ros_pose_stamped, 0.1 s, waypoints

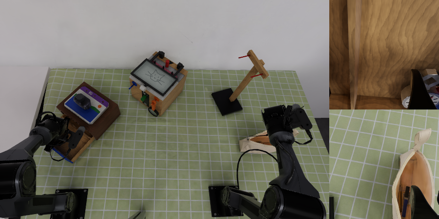R 226 -492 178, 9 -58 -81, -99 -15 0, 23. L 246 371 36, 4 21 -98, -94 34 3, 21. Camera -9 4 851, 44 -8 -90, -2 -100 7
right_pose: {position: {x: 0.2264, y: -0.4917, z: 0.1784}, orientation: {x: 0.722, y: -0.620, z: 0.233, w: 0.202}}
right_gripper: {position: 0.0225}
left_pose: {position: {x: 0.2459, y: 0.3708, z: 0.0358}, orientation: {x: -0.568, y: 0.816, z: 0.074, w: 0.076}}
left_gripper: {position: 0.0209}

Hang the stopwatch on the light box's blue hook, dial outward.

right_pose: {position: {x: 0.2265, y: -0.4913, z: 0.1783}, orientation: {x: 0.722, y: -0.619, z: 0.232, w: 0.205}}
right_gripper: {position: 0.0235}
left_pose: {position: {x: 0.2463, y: 0.3707, z: 0.0657}, orientation: {x: -0.568, y: 0.816, z: 0.069, w: 0.079}}
left_gripper: {position: 0.0097}
